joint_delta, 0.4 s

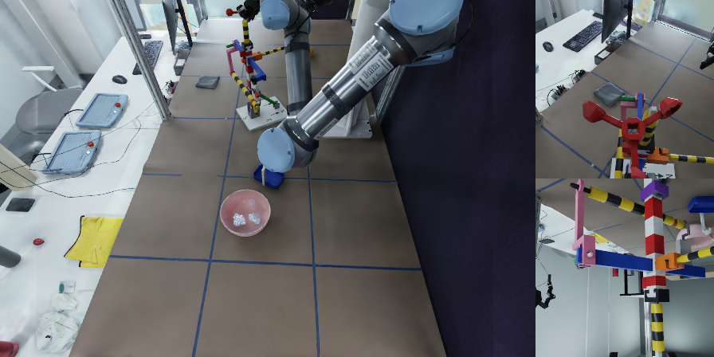R joints 51 -85 121 -9 107 -149, 446 -220 479, 47 86 -22, -88 48 1, 44. L joints -61 -137 -126 -90 -132 -23, 469 91 574, 31 -59 -75, -82 -56 11, 14. Camera 360 1117 1016, 3 -58 -82, -100 -4 -2

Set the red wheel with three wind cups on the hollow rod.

R500500500500500500501 L558395566614540618486
